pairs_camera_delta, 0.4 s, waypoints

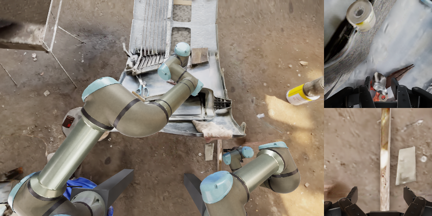R 576 363 1461, 0 21 98, -100 -6 1, 87. L 104 -161 1116, 1 39 92, -67 -68 30, 43. Camera 1715, 0 -21 -98

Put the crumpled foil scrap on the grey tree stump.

R: position x=+0 y=+0 z=+0 grip=+1 | L: position x=+2 y=+12 z=+30 rotation rx=+0.4 ry=+0.2 rz=-0.2 grip=-1
